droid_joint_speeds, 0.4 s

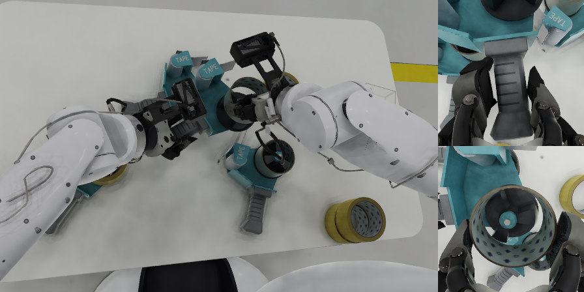R joints -37 -61 22 -106 -45 44 72, 424 -36 178, 43 19 -88, 40 -92 0, 88. L joints 69 -48 -46 -97 58 -30 -24, 379 78 122, 30 -72 -62, -93 -38 0, 36. Camera 161 205 848, 24 -25 -94, -6 -97 24

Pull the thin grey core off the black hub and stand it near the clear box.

[0.16, 0.01, 0.00, -0.11, 0.01, 0.07, 0.20, 0.61, 0.00, 0.00, 0.00, 0.01, 0.00, 0.00, 0.01, 1.00]
